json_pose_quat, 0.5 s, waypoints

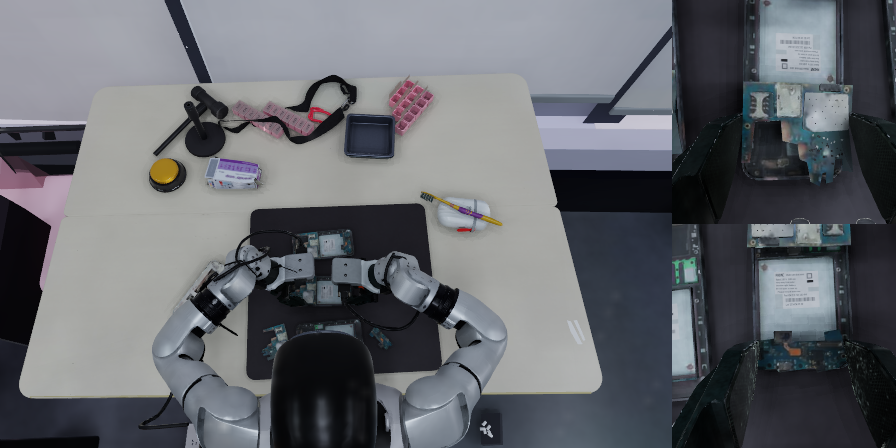R 254 -36 32, 2 56 -83, 100 -7 -2, 48. L 261 54 28, -10 -56 -83, -99 3 10, 59. Camera -1 -19 989, 38 0 -92, -5 -100 -2
{"right": {"position": [0.254, -0.036, 0.032], "rotation": [0.206, -0.701, -0.650, -0.208], "gripper": 0.048}, "left": {"position": [0.261, 0.054, 0.028], "rotation": [0.242, 0.674, -0.677, 0.169], "gripper": 0.059}}

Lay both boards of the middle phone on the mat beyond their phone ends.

{"right": {"position": [0.258, -0.034, 0.039], "rotation": [0.207, -0.697, -0.651, -0.217], "gripper": 0.037}, "left": {"position": [0.263, 0.054, 0.034], "rotation": [0.243, 0.675, -0.673, 0.177], "gripper": 0.049}}
